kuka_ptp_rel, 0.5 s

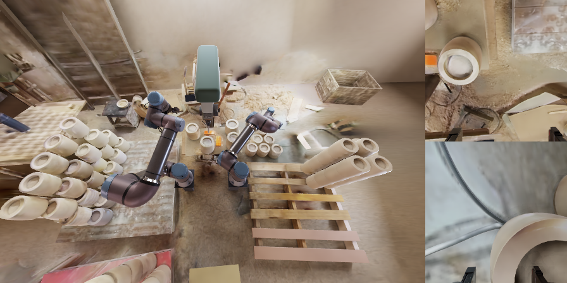R joints 50 -20 58 -128 -91 -115, 700 -653 130, 0 0 -100, -97 26 0, 61. L joints 73 -125 111 -103 -80 -14, 382 298 750, 48 2 -88, -1 100 2, 88. Camera -340 -8 1534, 51 -1 -86, -1 -100 0

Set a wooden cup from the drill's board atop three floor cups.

R: PTP_REL {A1 0.01, A2 -2.49, A3 0.89, A4 1.52, A5 0.00, A6 0.01}
R: GRIP(60.2)
